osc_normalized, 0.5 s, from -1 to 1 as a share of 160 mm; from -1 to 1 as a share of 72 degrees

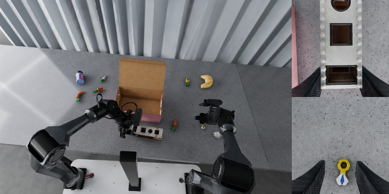R 297 -361 53, 39 0 -92, -1 -100 -1, 41. L 220 19 60, -4 -46 -89, -99 17 -4, 46. Camera -100 -31 834, 56 -1 -83, 3 -100 3

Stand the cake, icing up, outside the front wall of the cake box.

[0.002, 0.000, 0.000, 0.000, 0.000, 0.000, 0.19, 0.009, 0.000, 0.003, 0.000, -0.001, 0.000, 1.00]
